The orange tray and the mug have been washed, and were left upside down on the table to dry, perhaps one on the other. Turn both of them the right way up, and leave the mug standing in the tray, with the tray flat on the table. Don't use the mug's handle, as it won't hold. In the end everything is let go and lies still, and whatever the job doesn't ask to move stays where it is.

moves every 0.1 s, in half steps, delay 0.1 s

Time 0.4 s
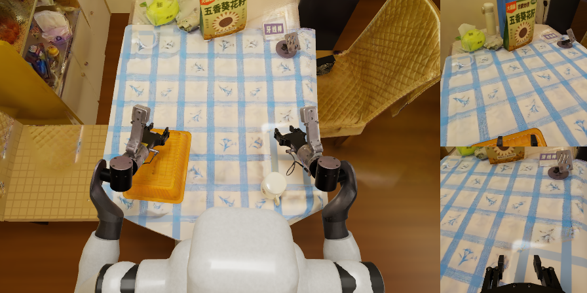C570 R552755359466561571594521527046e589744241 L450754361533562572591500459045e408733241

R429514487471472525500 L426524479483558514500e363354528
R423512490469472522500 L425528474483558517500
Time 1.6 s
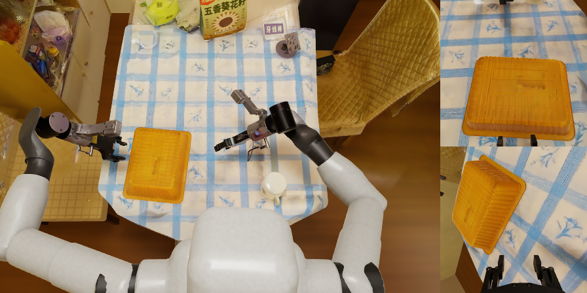C570 R502768348436576491570562535046e595719293 L417771346551586496492500400045e387694271

R468512496 L487514498500506503500
R485508497e502484511 L496508498
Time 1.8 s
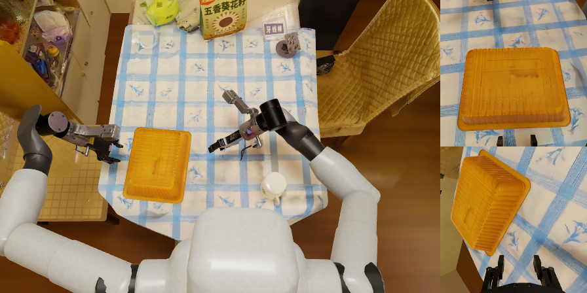C570 R498769348437577490570562536046e593718296 L416772346550587495489500401045e387692273

R495504497e508482509
R507502502
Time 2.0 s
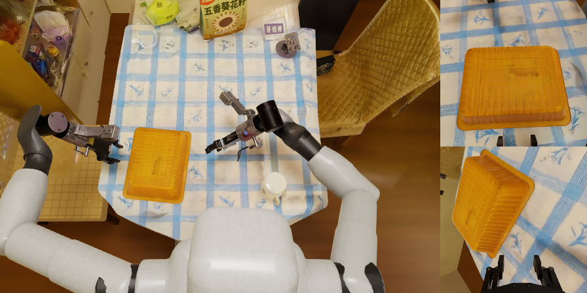C570 R497769347437577490570562536046e593717297 L415772346550587495489500401045e387692273

hold
hold
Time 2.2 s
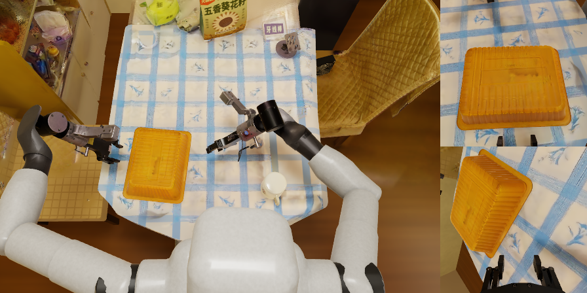C570 R498769347437577490570562536046e593717297 L415772346550587495489500401045e387692273

hold
R498514501499504496500 L503514500500500503500
R497530500495510491500 L503526500502500506500
R494550500488516484500 L507544499502500509500
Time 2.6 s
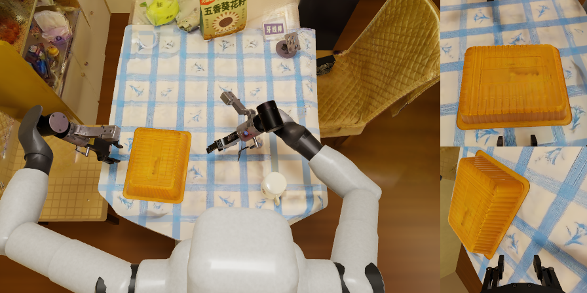C570 R498772348439579491573560532046e592717297 L415774346548588496489501401045e387693273

R492562499487520479500e477490520 L507554496499500511500
R490562498487520479500e473494518 L510554497499500511500
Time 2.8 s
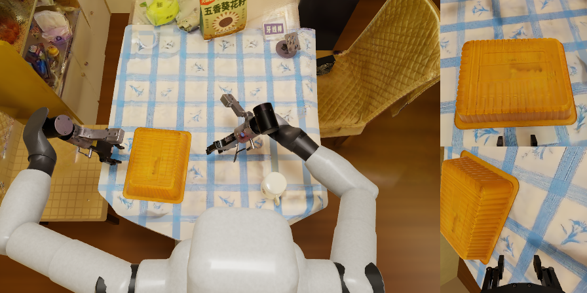C570 R497778348444582492579557523046e590716299 L416780346544590496490501401045e388694274

R496560498490518479500 L510550499501500510500e507500515
R485546497494510490500 L516540497e506498513
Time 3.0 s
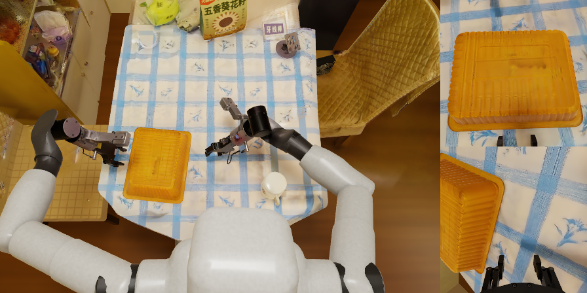C570 R497784348450586493585551515046e587716300 L417785346541591496490501401045e388695275

R478534493 L520528496
R482522494 L520516499
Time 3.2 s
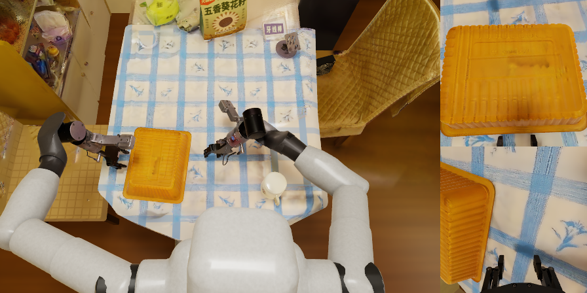C570 R495787348450587492585550514046e585717300 L418788346540592496490501401045e389695276

R490514495 L519512497
R495506497 L522506495500496500500
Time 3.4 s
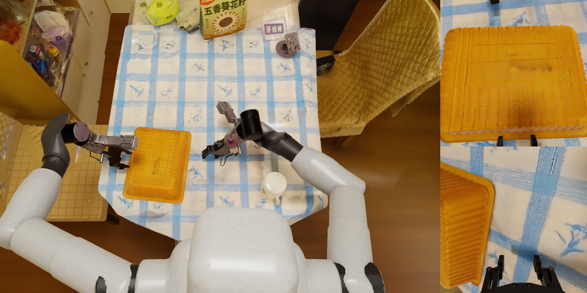C570 R494789348450587492585550514046e584718300 L420789346540592496490500401045e389695276

R497504497 L526502491499492498500
R497502497e495512494 L534500484499486498500
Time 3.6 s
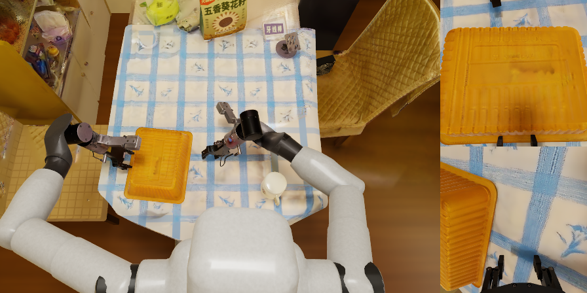C570 R494789348450587492585550514046e583718300 L423790345541591497492500400045e389695275

R497502497e493512492 L541500483500482500500
R495500497 L548500480500484500500
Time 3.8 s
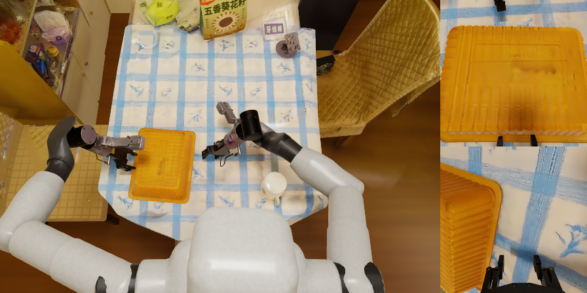C570 R493789347450587492585550513046e583719300 L427790344540591500499500400045e388694273

R497500500 L548500480500484500500
L544506481500484500500
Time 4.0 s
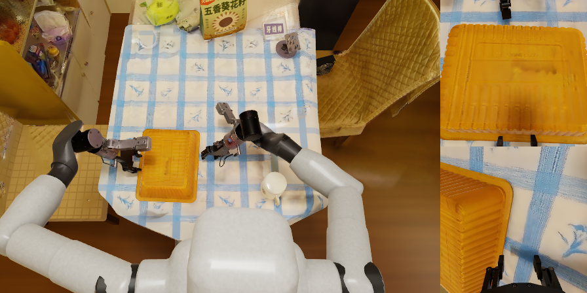C570 R493789347450586492585550513046e583719299 L432790342540592502506500400045e387694272

R497500500 L538512480500484500500
L528512484500488500500
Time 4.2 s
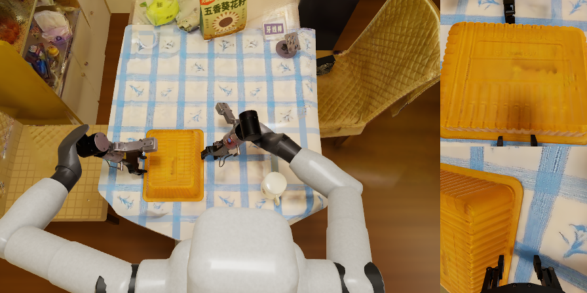C570 R493789347451587492585550514046e583719299 L436791341540592505512500401045e386694270

L518508487500492500500
R492500497 L516504491
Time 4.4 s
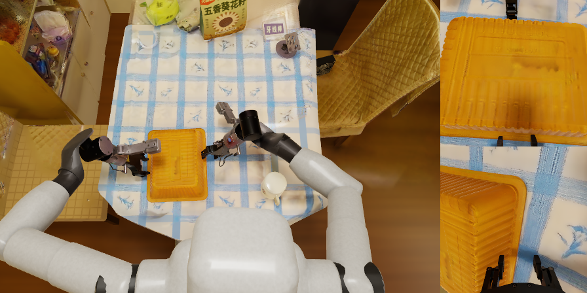C570 R493789348451587493586550513045e583719299 L436792340539592507516501401045e386694269

R485500495 L518502493
R478500493 L523500496
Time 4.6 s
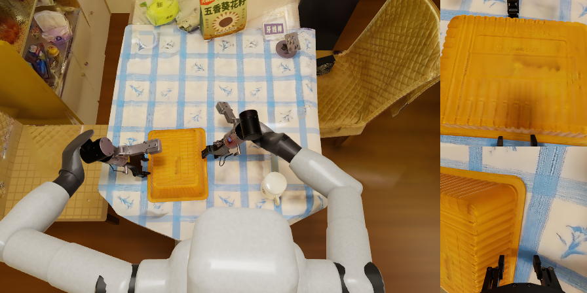C570 R494789348451587493586549513044e582719299 L436792340538592507516501401045e386694269

R474500491 L529500497
R471488488497500515500 L529498497
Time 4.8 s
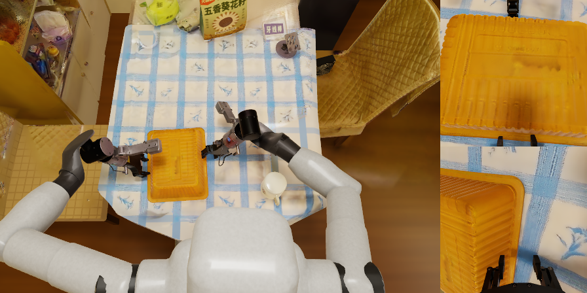C570 R493789349452587493586549513044e582719299 L436792340537592507517501402045e386694269

R470476486495498531500e513516481 L529496497500504494500
R466470482491498539500 L527496495501504492500
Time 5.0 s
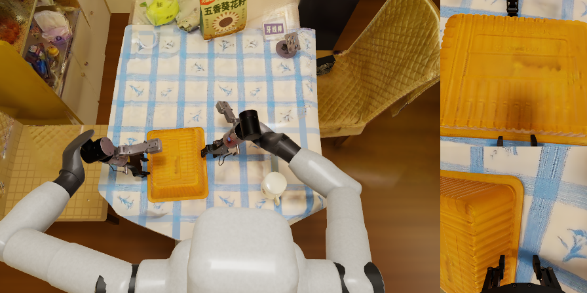C570 R492788349445583493582555512043e583720298 L436792340537593507517501402045e386694269

R464470483493498541500 L527496495502504487500
R463472482493498541500 L526496496501504483500
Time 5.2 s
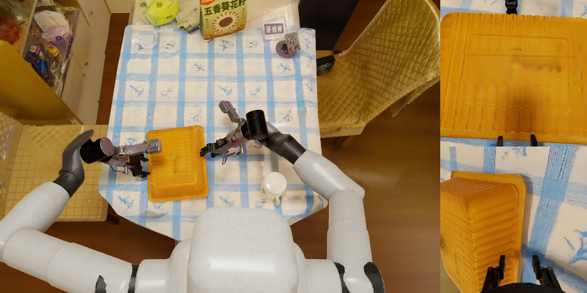C570 R491786349435575492574566511042e585722296 L436792340539592508517501401045e386694269

R463472479490496540500 L526496496502504480500
R461470479491496539500e503500497 L526496496502504477500
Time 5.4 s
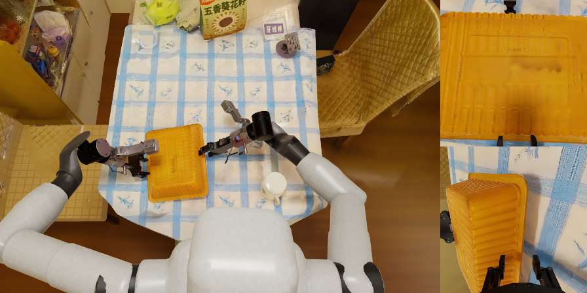C570 R489783349425565490565576510042e586723295 L435792340544590508517500401045e386694268

R459470477493496538500e501498502 L526494496503502476500
R464472476493496535500 L526494496505502472500
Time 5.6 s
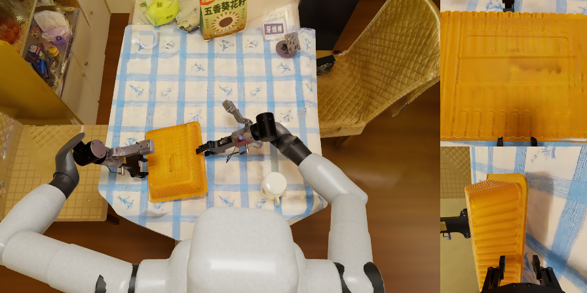C570 R486779349416554490553584508042e587723295 L435792339549587509517500401045e385694268

R462470474492496533500 L524494498505504469500
R455466475493496532500 L523494499504502468500
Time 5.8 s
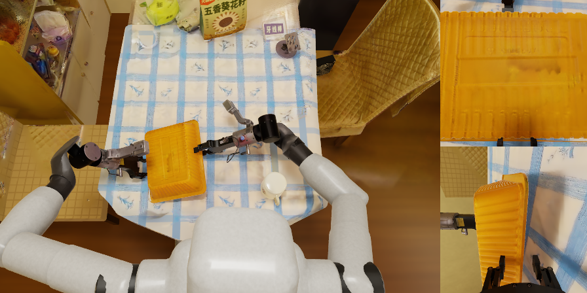C570 R483776348410543489542590506043e586723295 L435793339557581510516500401045e385695267

R451462476493496532500 L523494502505502466500
R448464476494496529500e477498510 L521494503507502465500
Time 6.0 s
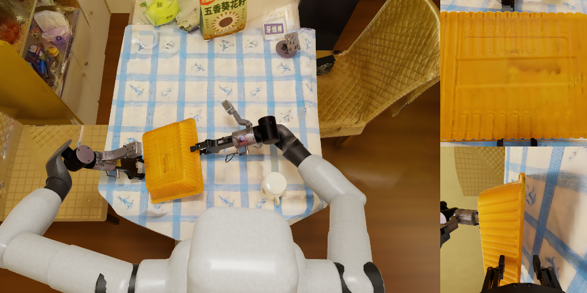C570 R479770347406531488530595505045e584724295 L435792339565575511516500401045e386697267

R446468477495496525500e475496511 L521494503505502466500
R446474477497494518500 L520494504505502469500
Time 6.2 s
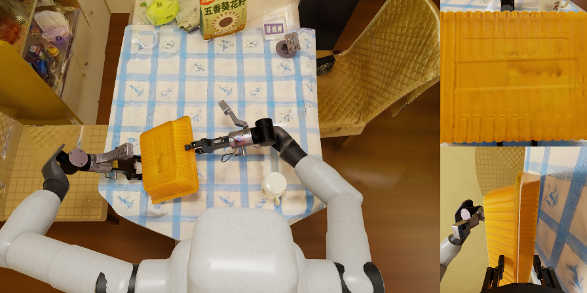C570 R474765346403520487519598503046e582724295 L435792338573567512516500401045e387699268

R444476477497496515500 L517494504505502472500
R456488480498496510500 L517496504503500479500
